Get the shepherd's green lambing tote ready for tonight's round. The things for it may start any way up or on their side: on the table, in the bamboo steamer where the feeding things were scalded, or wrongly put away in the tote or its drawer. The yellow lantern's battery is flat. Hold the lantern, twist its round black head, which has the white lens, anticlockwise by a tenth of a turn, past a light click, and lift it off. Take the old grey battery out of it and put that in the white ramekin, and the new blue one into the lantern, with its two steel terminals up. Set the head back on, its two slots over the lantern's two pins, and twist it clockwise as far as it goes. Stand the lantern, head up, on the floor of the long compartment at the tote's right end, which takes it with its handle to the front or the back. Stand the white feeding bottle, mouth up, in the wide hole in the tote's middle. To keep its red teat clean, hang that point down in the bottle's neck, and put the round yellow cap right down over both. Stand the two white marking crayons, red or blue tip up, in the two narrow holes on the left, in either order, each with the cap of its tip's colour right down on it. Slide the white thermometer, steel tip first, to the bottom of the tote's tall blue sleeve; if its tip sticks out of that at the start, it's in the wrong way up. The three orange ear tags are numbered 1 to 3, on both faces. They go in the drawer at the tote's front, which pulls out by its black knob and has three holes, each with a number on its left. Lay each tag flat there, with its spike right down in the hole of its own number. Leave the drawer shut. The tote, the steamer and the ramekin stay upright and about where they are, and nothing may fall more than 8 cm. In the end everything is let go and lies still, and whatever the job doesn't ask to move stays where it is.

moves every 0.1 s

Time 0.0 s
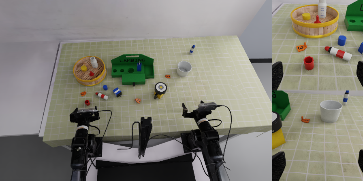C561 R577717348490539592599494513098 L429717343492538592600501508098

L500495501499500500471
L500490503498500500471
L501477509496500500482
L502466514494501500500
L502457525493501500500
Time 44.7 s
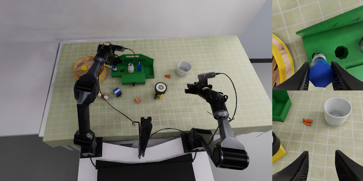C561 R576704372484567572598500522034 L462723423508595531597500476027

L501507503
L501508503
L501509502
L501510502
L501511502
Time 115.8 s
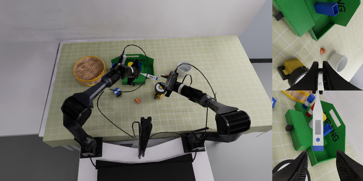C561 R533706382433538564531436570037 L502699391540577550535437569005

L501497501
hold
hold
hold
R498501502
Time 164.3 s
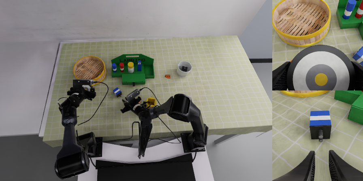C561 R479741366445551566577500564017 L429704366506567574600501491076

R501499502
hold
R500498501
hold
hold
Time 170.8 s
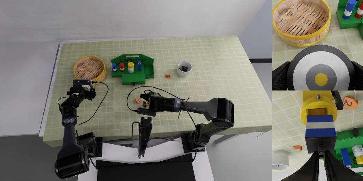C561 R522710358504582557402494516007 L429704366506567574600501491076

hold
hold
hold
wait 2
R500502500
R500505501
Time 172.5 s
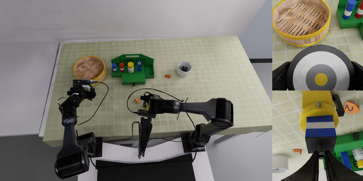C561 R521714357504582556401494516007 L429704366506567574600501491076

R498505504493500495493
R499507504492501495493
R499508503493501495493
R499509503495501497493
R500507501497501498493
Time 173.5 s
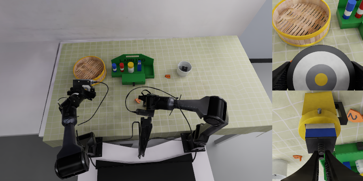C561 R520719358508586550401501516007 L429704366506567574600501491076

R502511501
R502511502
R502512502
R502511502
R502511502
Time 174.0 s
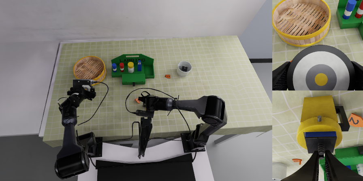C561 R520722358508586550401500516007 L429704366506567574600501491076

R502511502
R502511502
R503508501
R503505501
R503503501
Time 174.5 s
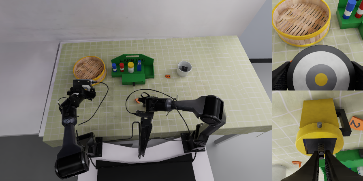C561 R520724358508586550401500516007 L429704366506567574600501491076

R502503502
R502503502
R502502501
hold
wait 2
R501501500500500500514 L506504501498504501490
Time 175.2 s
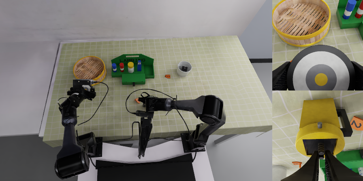C561 R520725359509586550401501516008 L429704366506567574600501491076

R501500500500500500511 L512508502496508502490
R500492497500500500508 L528518504492518504490
R498485493 L540528504488527507490
R499467488499502501500 L552539500483536510490
R499453484498504503500 L558545496482541513490
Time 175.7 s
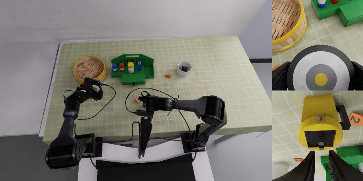C561 R520719358509586550402500519017 L443712368522577560591506460076

R510455492495516512500 L560547488482544514490
R521464501492528520500 L560547482483545514490
R527473509491536526500 L558547475485545513490
R528476512491540529500 L556548469485546513490
R526475512492540531500 L544549469488539511490
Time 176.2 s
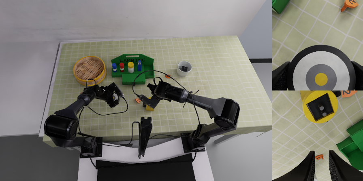C561 R530706361503592539421478557017 L468730361534591524549505413076

R524473512493540533500 L534550471490532509490
R522471512495540534500 L518545480493519506490
R520470512497539534500 L507540490496508503490
R520473512499539534500 L501529494
R521477512499539534500 L499521495
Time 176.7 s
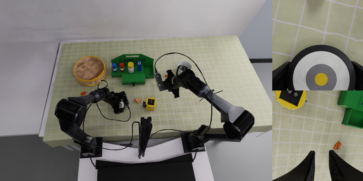C561 R543696366485592537478460589017 L474745356532594511528502404076

R524488510499540534500 L499513495
R525497509499540533500 L499509494
R527504509500541532500 L499507494
R528507510501542532500 L499506493
R531508510503543531500 L499506493
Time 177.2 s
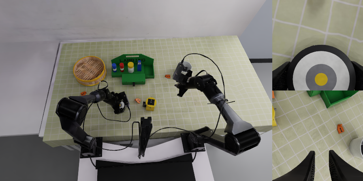C561 R556698370473584548546468583017 L474746356532594512528502404076

R533507509504543530500 L499506493
R536506508506543529500 L499505494
R539506507507543528500 L499503496
R536505505507538524500 L499503497
R533503504507534520500 L499503497
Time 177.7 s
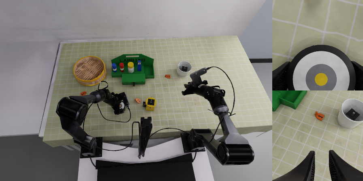C561 R571704371479573565591490540017 L474747356532594511529501404076

R524500503506524514500 L499502497
R517498502506517510500 L499502497
R508496502505509506500 L499502497
R503495502504505504500 L499502497
R500495503503502502500 L499502497
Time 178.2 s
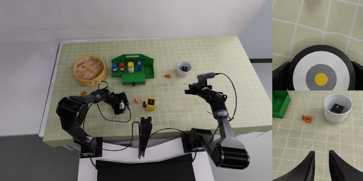C561 R576705371485569571597499522017 L474747356532594511529501404076

R500495503502502502500 L499502498
R500495502502501501500 L499502498
R500496502 L499502497
R500496502 L499502498
R500496502 L499502498
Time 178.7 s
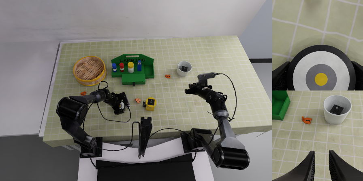C561 R576705371485568572598500521017 L474747356532594511529501404076

R500498501 L499502498
L499502498
L499502498
L499502498
L499502498
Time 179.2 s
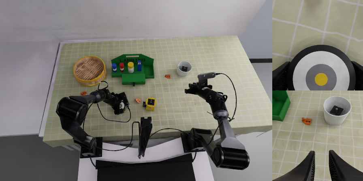C561 R576704372485568572598500521017 L474747356532594511529501404076

L499502498499500500514
L499502498499500500511
L499502498499500500509
L500498502
L501497503
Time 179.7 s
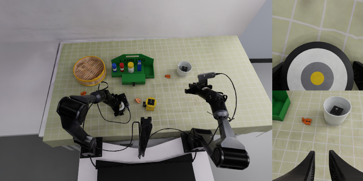C561 R576704372485568572598500521017 L474748354532594509528499404086

L501497503
L498490503
L495482502
L490468500
L486457498
L487465499501499500500
L490477500500498500500
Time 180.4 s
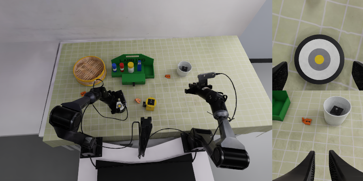C561 R576704372485568572598500521017 L470737354532594510529500404086

L494489501
L497493501
L498495502
L499495502
L499495502
L499495502
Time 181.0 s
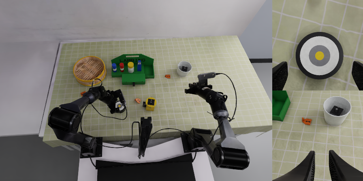C561 R576704372485568572598500521017 L469736354532594510530500404086

L499496502
L499498501
hold
hold
hold
L502504500500500500512
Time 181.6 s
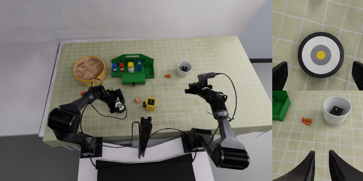C561 R576704372485568572598500521017 L469735354532594510530500405088

L504509500500500500512
L505513500500500500507
L506518500
L508520499
L508521500
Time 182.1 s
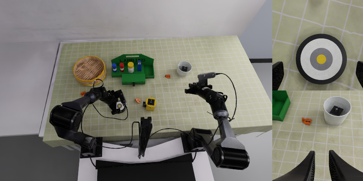C561 R576704372485568572598500521017 L471739355532594510531500405097

L508520500
L507520500
L506519500
L506519500
L504514499
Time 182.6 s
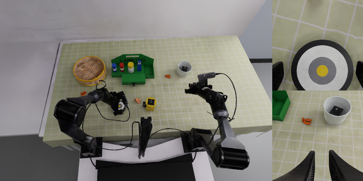C561 R576704372485568572598500521017 L473744355533594510531500405097

L503510498
L501507498
L501506497
L501506497
L501506497
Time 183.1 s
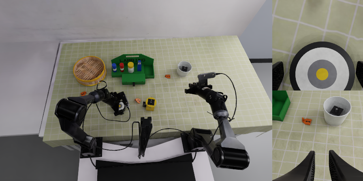C561 R576704372485568572598500521017 L473746355533594510530500405097

L500505498
L500503499
hold
hold
hold
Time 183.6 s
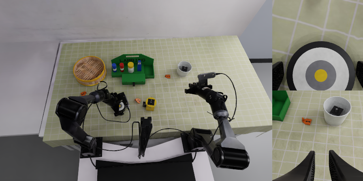C561 R576704372485568572598500521017 L473746355532594510530500405097

R508502502501502496540 L500500500500500500460
R515504504501503492540 L500500500500500500460
R530505510505505482540 L500500500500500500460
R541506515507505473527 L500500500500500500460
R537501522512499468515 L500492500500500500460
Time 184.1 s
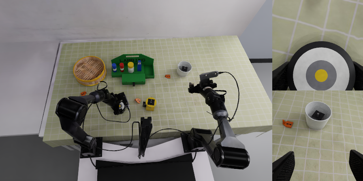C561 R587703375503562578596478514075 L473746355532594510530500405076

R526496526515493467505 L500484500500500500460
R497497529516481471500 L507465503501501500490
R474501530515473476500 L515447507501503499490
R450518524509465485500 L536440512502505498490
R455520514503472494500 L529458508501504499490
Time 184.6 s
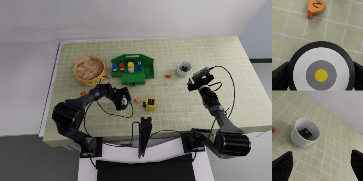C561 R584704387498544590577443530077 L480733358534594510527501404076

R441532508497468500500 L540460509501504499490
R432542496492465505500 L551462506500505499490
R422551487488460508500 L567458504500506499490
R420552469484459513500 L574468496500505500490
R422550456481460515500 L576479489499504502490
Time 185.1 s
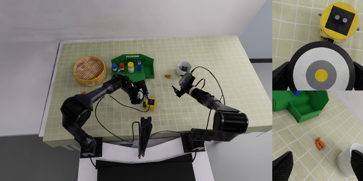C561 R558719385454551573556453568077 L505719359536593507517501402076

R429543442477462517500 L565492485499503502490
R435539432474463518500 L554500484
R447529431474468517500 L530507491
R457522432475472515500 L513510497
R472513447480480511500 L504505503
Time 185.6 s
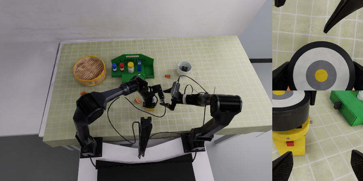C561 R537731362419552528526488596077 L522723354533594503515498401076

R481509459484485508500 L502500505
R490506474490492504500 L501497505
R494504483494495502500 L501496504
R496504488496497501500 L501496504
R496504489496498501500 L501495504
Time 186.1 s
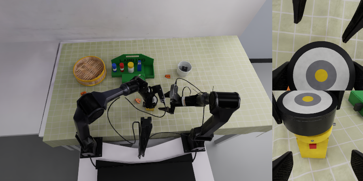C561 R534732356415550518518496598077 L522723354533594504515499401076

R497504490496498501500 L501496503
R497504490496498501500 L501496503
R498503492497498501500 L501496502
R498502494 L501496501
R499501497 L501497501
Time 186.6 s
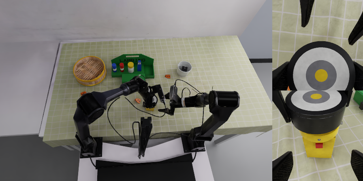C561 R533733354414550514516500599077 L522723355533594505516500401076

L501497501
L501497501
L500498501
L500498500
hold
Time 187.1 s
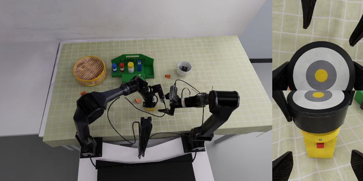C561 R533733354414550514516500599077 L522723355534594505516500401076

hold
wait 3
R498501501
R495503502
R491505503
R490506505
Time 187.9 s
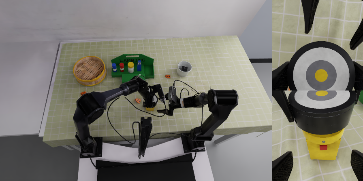C561 R531734353414549512515502599077 L522723355534594506516500401076

R490506507502501499500
R490507508502501498500
R490508508502501498500
R490508509502501498500
R490508509503501498500
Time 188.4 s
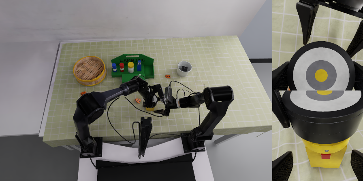C561 R526737353414550511514502599077 L522723355534594506516500401076

R490507509503501498500
R490507509503501499500
R491507509
R495505508
R498502507
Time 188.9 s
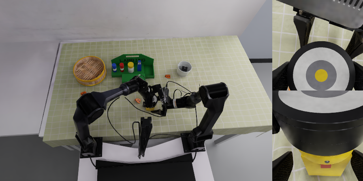C561 R523739354414550512514502599077 L522723355534594506516500401076

R500500506
R500500506
R500500506
R500500505
R501501504
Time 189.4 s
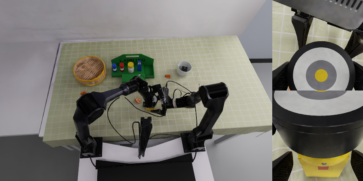C561 R523739355414550513515500599077 L522723355534594506516500401076

R501501503
hold
hold
hold
hold
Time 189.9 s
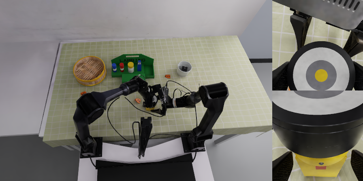C561 R523739356414550513515499599077 L522723355534594506516500401076

R500500500500500500460
R500500500500500500460
R500500500499500500460
R500500500500500500460
R500500500500501500460
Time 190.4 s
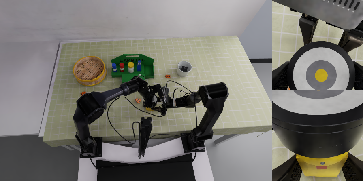C561 R523739356414550513515499599050 L522723355534594506516500401076

R500500500500500500460
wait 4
L500503501
L500506502
L500508502
L500508502
L500509502
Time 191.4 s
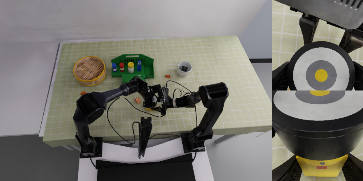C561 R523739356414550513515499599050 L522723355534594506516501401076

L500509501
L499512501
L499514501
L499515501
L500514501
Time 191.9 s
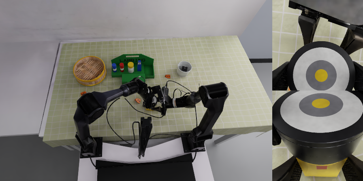C561 R523739356414550513515499599050 L522726356535594507515502401076

L500513501
L499514501498499501490
L499511501
L499509500
L499508500
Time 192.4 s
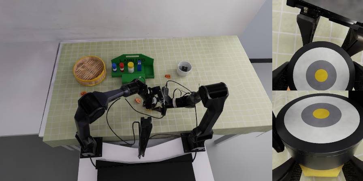C561 R523739356414550513515499599050 L522728356535594507516501401076

L499507500
L499507500
L499506501
L499505500
L500504500
L500504500
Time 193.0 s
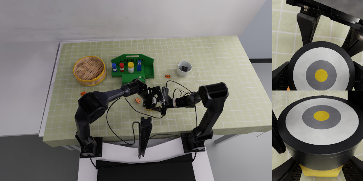C561 R523739356414550513515499599050 L522729356535594506516500401076

L500503500
L499503500
L499503500
L499504500500505501490
L499504499500510501490
L499504499500516502490
L499504499501519502490
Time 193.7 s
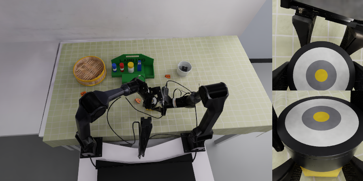C561 R523739356414550513515499599050 L522729355535594502506500400076

L499503499501521502490
L499503499501521501490
L498503499501522501490
L498503499501523501490
L500500500500500500490
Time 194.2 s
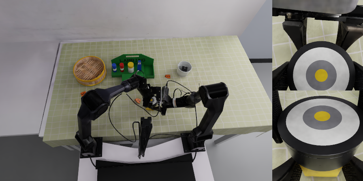C561 R523739356415550514517500599050 L522729356535593494486499401076

L500500500500500500490
R499500498
R499500498
R499500498
L499500499500500500514
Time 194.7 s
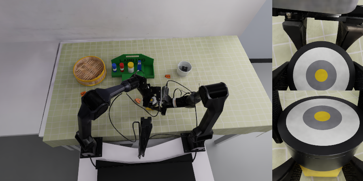C561 R523739356415550514517500599050 L522729356535593494486499401076

L499500499500500500505
L499501500
L500498500
L501496500
L500496500
L500496500
L500496500
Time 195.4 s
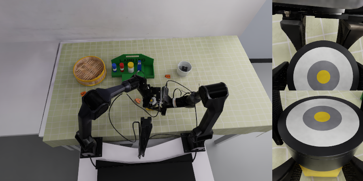C561 R523739356415550514515498599050 L522730356535594493486498401081

L501497500
L500497500
L500497500
L500497500
hold
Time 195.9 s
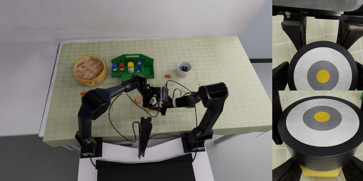C561 R523739356415550514515499599050 L522730356535593494486498401081

hold
hold
L500500500500500500460
L500500500500500500460
L501500502501500500460
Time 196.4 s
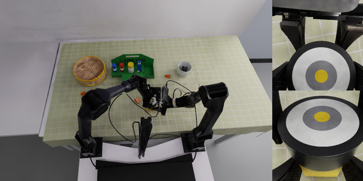C561 R523739356415550514515499599050 L522729355535594493486498401077

L501500502501500500460
L500500501501500500460
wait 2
L501501501501506500490
L501501500501512500490
L501501500501518500490
L500500500500500500490
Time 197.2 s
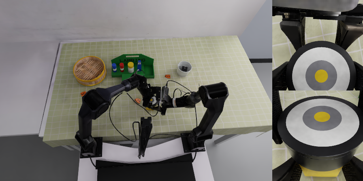C561 R523739357415550515517501598050 L522729356535593491484497401077

L500500500500500500490
R500500497
R500500498
hold
L500500500500492500490
L500500500500484500490
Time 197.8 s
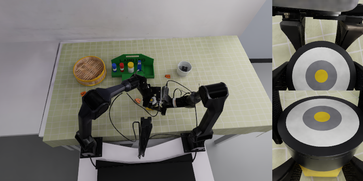C561 R523739356415550514516500599050 L522729356535594493485498401077

L500500500500485500490
L501499502499487499490
R501500503498503500490 L502500504498490498490
R501500503498503500490 L502500504497490498490
R501500503498503500490 L502500504497491498490
R501500503498503500490 L502500505497491498490
R501500502498503500490 L502500504498491498490
R501500502498502500490 L501500504498491499490
